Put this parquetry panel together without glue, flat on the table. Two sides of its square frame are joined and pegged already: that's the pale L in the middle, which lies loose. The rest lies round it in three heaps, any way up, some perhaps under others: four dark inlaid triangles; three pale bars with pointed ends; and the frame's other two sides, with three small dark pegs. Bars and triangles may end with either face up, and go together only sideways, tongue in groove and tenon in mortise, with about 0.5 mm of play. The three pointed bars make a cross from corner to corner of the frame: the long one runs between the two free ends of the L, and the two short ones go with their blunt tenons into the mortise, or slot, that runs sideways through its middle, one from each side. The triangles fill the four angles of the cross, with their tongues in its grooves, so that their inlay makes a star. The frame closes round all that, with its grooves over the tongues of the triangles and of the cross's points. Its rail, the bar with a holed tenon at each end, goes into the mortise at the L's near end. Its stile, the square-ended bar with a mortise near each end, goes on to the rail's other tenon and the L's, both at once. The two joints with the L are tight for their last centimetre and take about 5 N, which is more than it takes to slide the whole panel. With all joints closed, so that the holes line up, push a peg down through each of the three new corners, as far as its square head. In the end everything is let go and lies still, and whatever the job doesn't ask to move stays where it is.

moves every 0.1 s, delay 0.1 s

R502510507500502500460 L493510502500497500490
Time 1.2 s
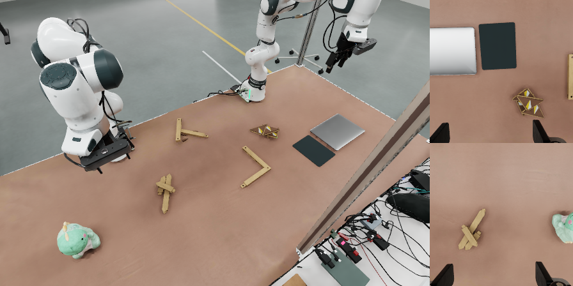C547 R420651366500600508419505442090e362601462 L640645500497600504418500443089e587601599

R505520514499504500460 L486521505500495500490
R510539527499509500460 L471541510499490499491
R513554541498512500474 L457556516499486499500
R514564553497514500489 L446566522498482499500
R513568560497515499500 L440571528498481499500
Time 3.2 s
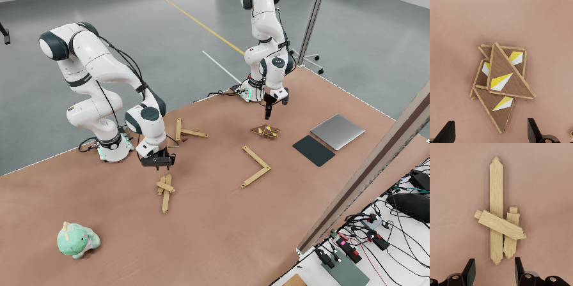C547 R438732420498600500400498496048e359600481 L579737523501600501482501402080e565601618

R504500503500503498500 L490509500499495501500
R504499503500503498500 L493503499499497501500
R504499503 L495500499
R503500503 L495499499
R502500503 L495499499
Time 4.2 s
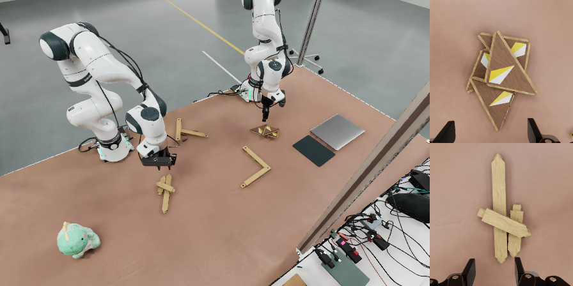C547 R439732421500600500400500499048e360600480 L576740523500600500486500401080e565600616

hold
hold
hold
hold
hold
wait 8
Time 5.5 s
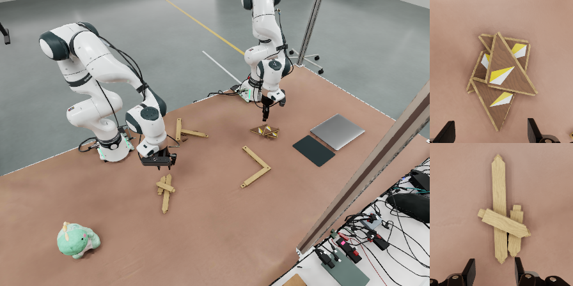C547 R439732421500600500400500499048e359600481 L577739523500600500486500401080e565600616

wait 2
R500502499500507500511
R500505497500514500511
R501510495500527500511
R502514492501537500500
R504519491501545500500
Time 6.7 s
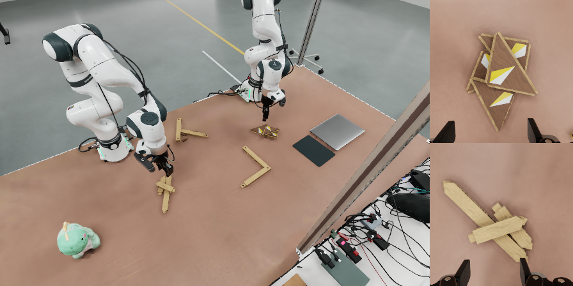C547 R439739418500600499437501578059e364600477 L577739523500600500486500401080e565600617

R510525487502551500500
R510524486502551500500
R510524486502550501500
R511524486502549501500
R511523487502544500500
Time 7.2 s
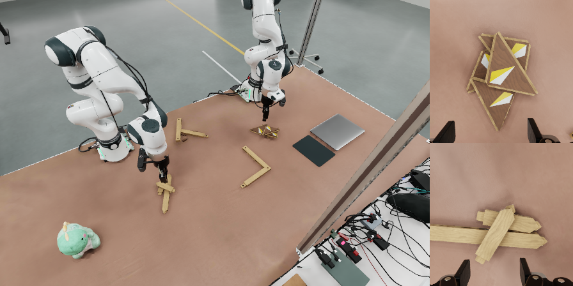C547 R440745415500600499501501600059e369601470 L577739523500600500486500401080e565600617

R511522488502540500500
R510518489502530500500
R508515490504520499500
R507511491503511499500
R506509492502506499500
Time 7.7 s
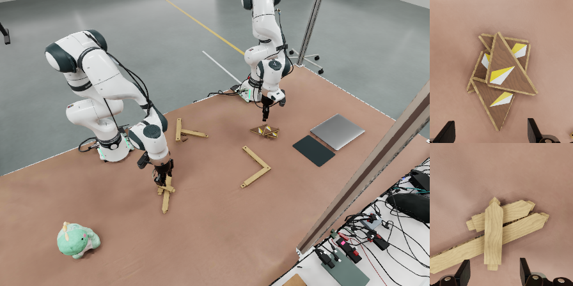C547 R441750413502600500539499592059e371602464 L577739523500600500486500401080e565600617

R507507495502503499500
R508507498
R508507499
R508507499
R507507498
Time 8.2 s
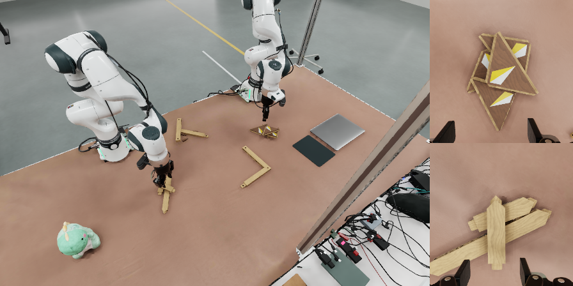C547 R441750412502600500541499591059e372602462 L577739523500600500486500401080e565600617

R505506498
R503504498
R501501499
hold
R499497500
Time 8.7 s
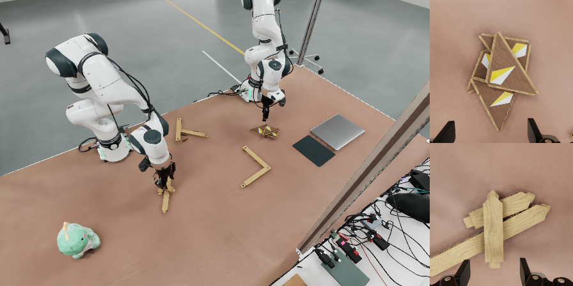C547 R443752412503600503542496591059e374603459 L577739523500600500486500401080e565600617

R498497500
R497497499
R497497499
R497497499
R497497499
R497498499
R497498500
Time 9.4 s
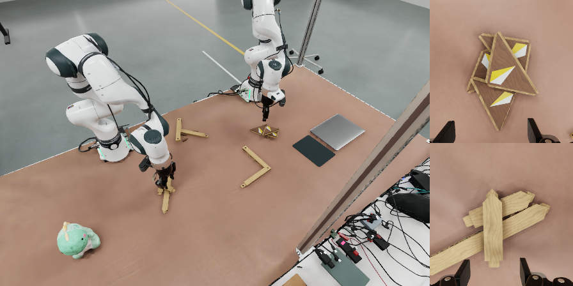C547 R443752411503600502541497591059e374603459 L577739523500600500486500401080e565600617

R497498500
R497499501
R497500502
R497501502
R497501501
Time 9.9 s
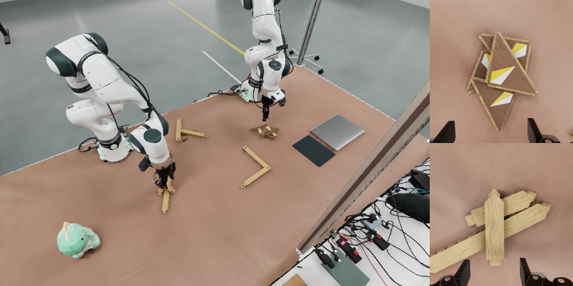C547 R443751411503600502541497591059e373603460 L577739523500600500486500401080e565600617

hold
hold
hold
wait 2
R501508499499501502500
R501516498500500501500
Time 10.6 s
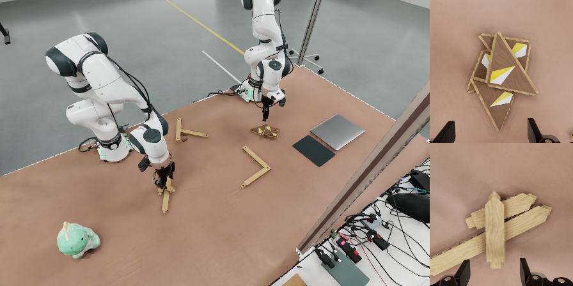C547 R442752411502600502541498591059e373603460 L577739523500600500486500401080e565600617

R502516499498501503500
R504518501
R506519500e525507500
R506518499e526507500
R506518498
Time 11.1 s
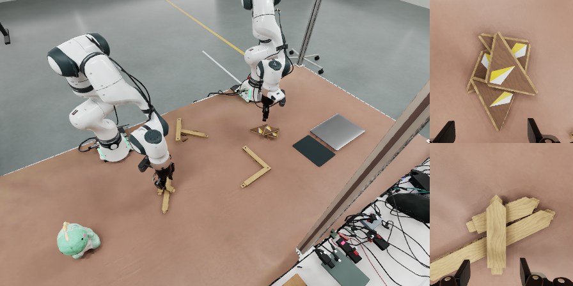C547 R441754412500600501540499592059e375603460 L577739523500600500486500401080e565600617

R505518496499503500500
R504518494500503500500
R503520493
R503521492
R504518492
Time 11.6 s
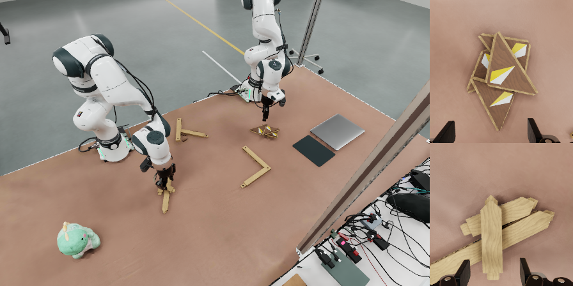C547 R442757413500600501542499591059e379604460 L577739523500600500486500401080e565600617

R505518493
R506518494e528510502
R507518494e528510503
R506518493
R506519491
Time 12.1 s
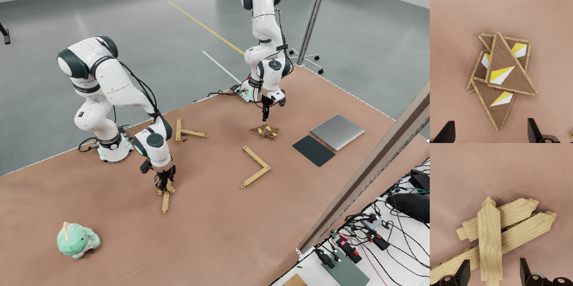C547 R442761414500600502543498590059e383606461 L577739523500600500486500401080e565600617

R505518490
R504515489
R504512490e521509502
R505510491e519508503
R505509491
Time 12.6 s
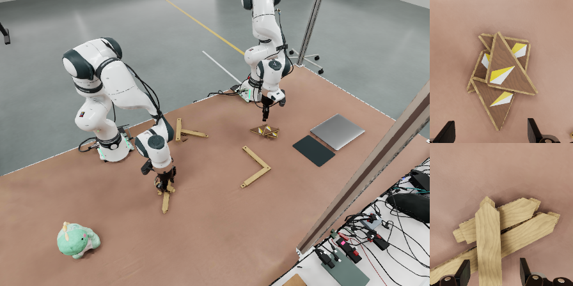C547 R442763413500600502543498590059e387607461 L577739523500600500486500401080e565600617

R504508491
R502507493
R500504495
R500501498
hold
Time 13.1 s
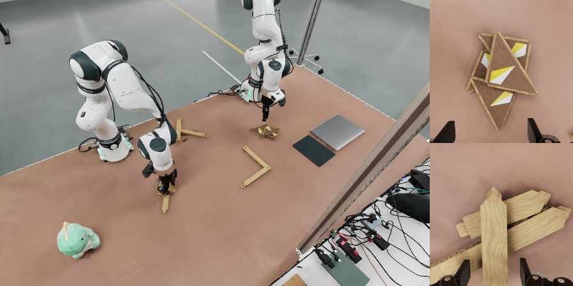C547 R443766410499600500542500591059e391609461 L577739523500600500486500401080e565600616

R500497502
R500497503
R499497503
R499497503
R499497502
R499497502
R499497503
R499497503
R499498503
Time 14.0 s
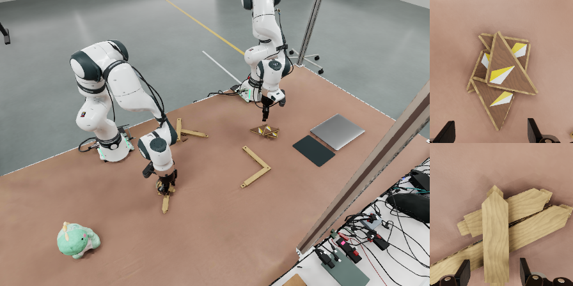C547 R443765410500600500542500591059e391609462 L577739523500600500486500401080e565600616

R498499503
R498500502
R498500501
hold
hold
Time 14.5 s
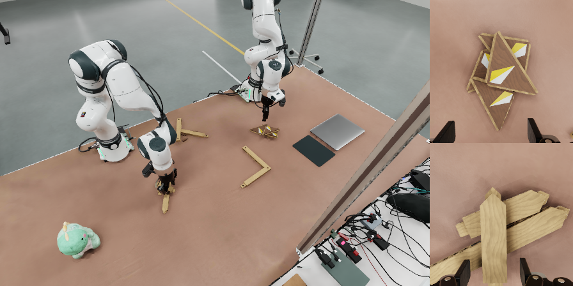C547 R443765411500600500542500591059e390609462 L577739523500600500486500401080e565600616

hold
hold
R500500500500500500460
R500500500500500500460
R500500500500500500460
R500500500500500500460
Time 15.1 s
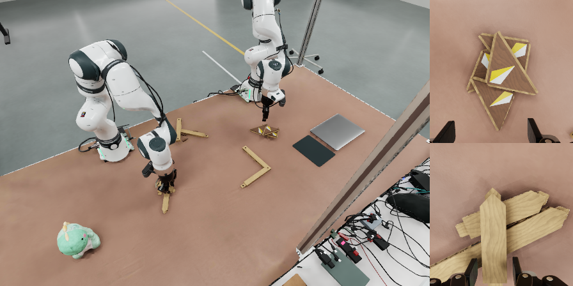C547 R443765411500600500542500591028e390608462 L577739523500600500486500401080e565600616

R500500500500500500472
R500500500500500500473e505501507
R500488500500500500473e492495509
R500476500500500500473
R507457504500495500490
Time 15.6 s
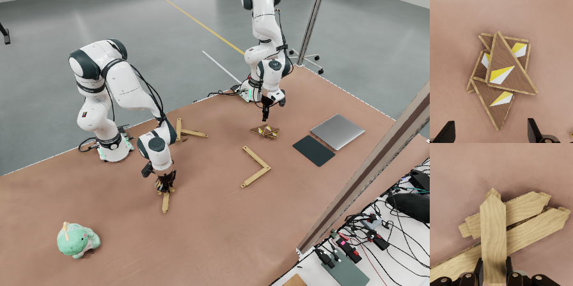C547 R442763410499600500542500591027e387607463 L577739523500600500486500401080e565600616

R512442506500491500490
R528442513500478499490
R542448518501467498490
R552466519500456498490
R557484517498450500490
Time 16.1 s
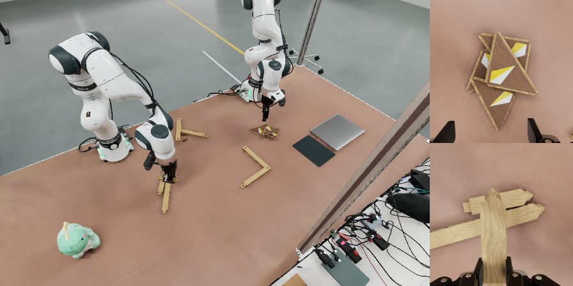C547 R451745417502600503511497599027e376603463 L577739523500600500486500401080e565600616

R560498515496447501490
R563506515496446502490
R565510514495446503490
R566512513495446503490
R566512513495446503490
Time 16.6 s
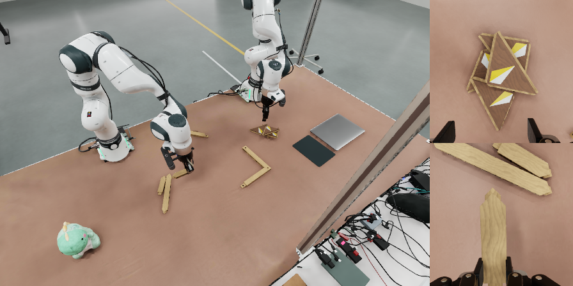C547 R472741426503600503443500582027e383605467 L577739523500600500486500401080e565600616

R566512513496446503490
R566512512497447503490
R566511513498447502490
R567512514498447502490
R567513516499447502490
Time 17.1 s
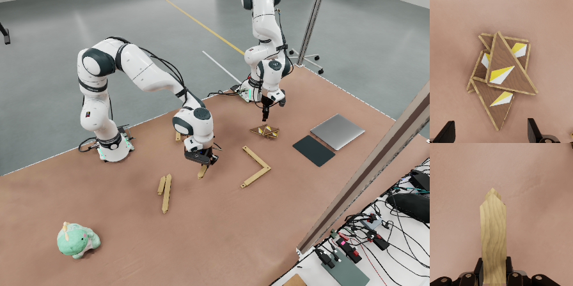C547 R493741433502600500403502523027e398612471 L577739523500600500486500401080e565600616

R567514517499447502490
R568514517499446502490
R568515517498446502490
R567516516498446502490
R567517516497446502490
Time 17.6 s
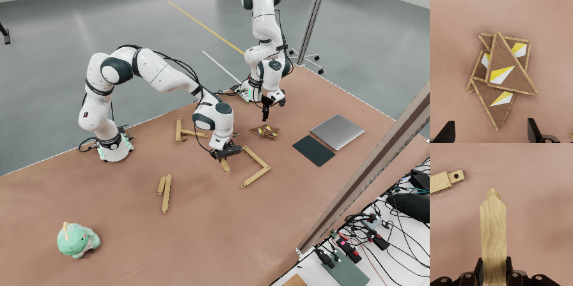C547 R515740442502600502412503453027e411622470 L577739523500600500486500401080e565600616

R567517515497446502490
R568517515497446502490
R568518515497446501490
R562525512498453501490
R556533509498459501490
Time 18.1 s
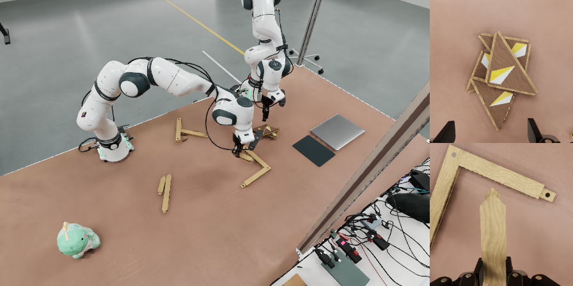C547 R537740451501600501464502407027e422636469 L577739523500600500486500401080e565600616

R539540503498474501490
R526544498498486501490
R515536495498495501490
R509526494
R507516495
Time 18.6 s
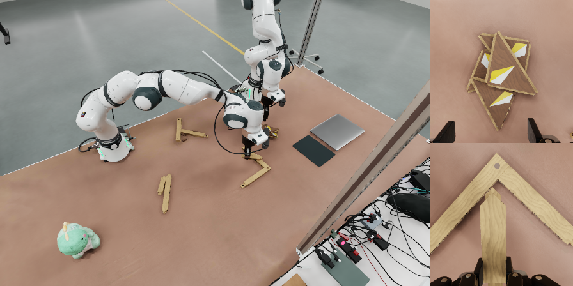C547 R545749452501600500486501401027e430649467 L577739523500600500486500401080e565600616

R506511496
R504511497
R503513497
R502514497
R503512498
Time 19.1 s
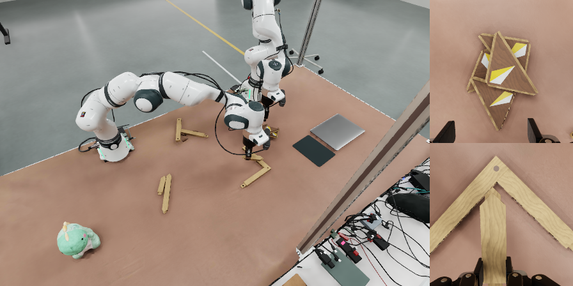C547 R546750452500600500487500401027e431651467 L577739523500600500486500401080e565600616

R502507499
R502502500
R501498501
R500496502
R498497501
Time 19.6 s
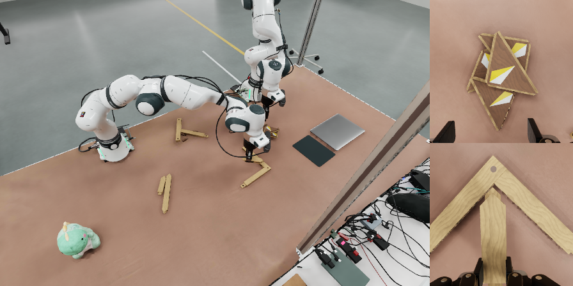C547 R547752451500600500486500401027e432654466 L577739523500600500486500401080e565600616

R498498501
R497499501
R497499501
R497499501
R497499500
R497499501
R497499501
R497499500
R497499500
R498499499
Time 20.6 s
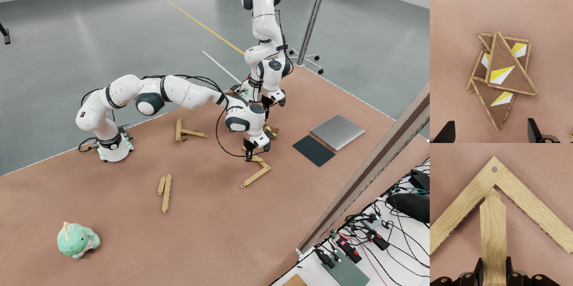C547 R547752452500600500486500401027e432653466 L577739523500600500486500401080e565600616

hold
hold
hold
R503514499
R505525498500499500490
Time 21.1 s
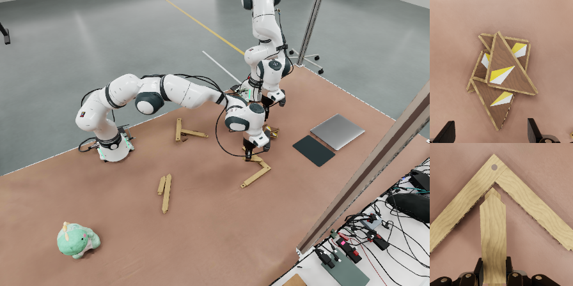C547 R546752452500600500486500401027e432653466 L577739523500600500486500401080e565600616

R506525498
R509530498
R511529498
R513527498
R514521498500498497490
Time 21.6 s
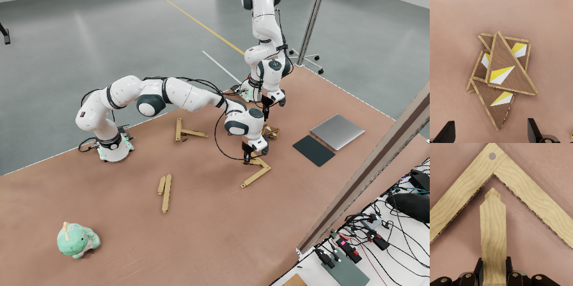C547 R545760452498600500486499401027e433656466 L577739523500600500486500401080e565600616

R514518498500498497490
R513516498501499497490
R512515498
R512514498
R511514498
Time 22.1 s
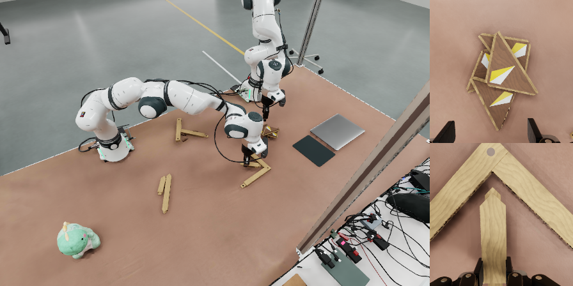C547 R545765452498600500486499401027e433658466 L577739523500600500486500401080e565600616

R510514498
R510514498
R510512498
R510510499
R510507499
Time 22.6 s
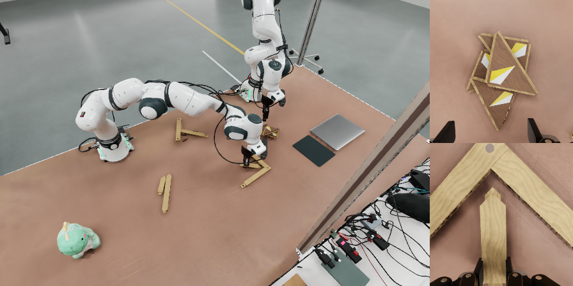C547 R545767452498600499486499401027e434660466 L577739523500600500486500401080e565600616

R510506499
R510506499
R510506499
R509505499
R507505499
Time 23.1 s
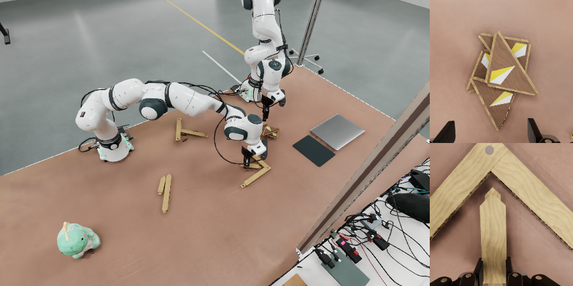C547 R546768451500600499486499401027e434661466 L577739523500600500486500401080e565600616

R505503500
R503501501
R501499502
R499499502
R498499502
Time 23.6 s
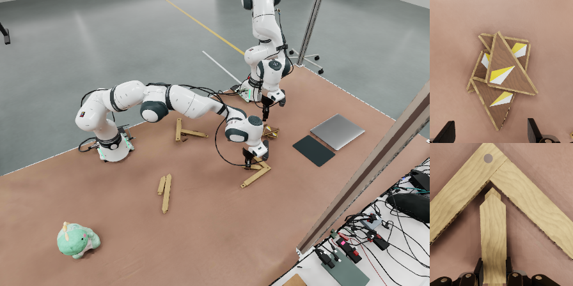C547 R548769451501600500487500401027e434663465 L577739523500600500486500401080e565600616

R498499502
R498499502
R498499502
R498499501
R498499501
R498499500
R498499500
R498499500
R498499500
R498499500
R498499500
R498499500
R498498500499500501515
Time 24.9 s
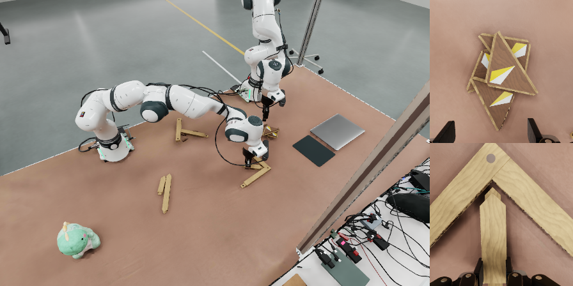C547 R548769451501600501487501401027e434663465 L577739523500600500486500401080e565600616

R498498500499500501515
R499497500499500501515
R499496500499500500509
R500486499
R500478499
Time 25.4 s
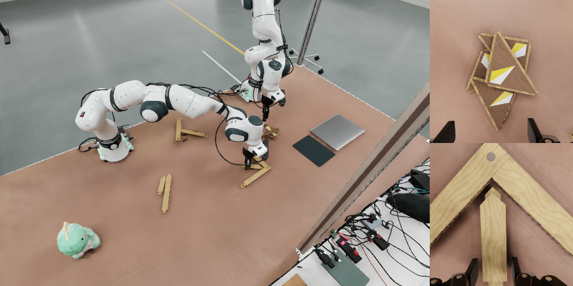C547 R548768451500600501487501401042e434661465 L577739523500600500486500401080e565600616

R497460498
R493446497499501501500
R476441490499507501500
R461442483499513501500
R437460474499522501500
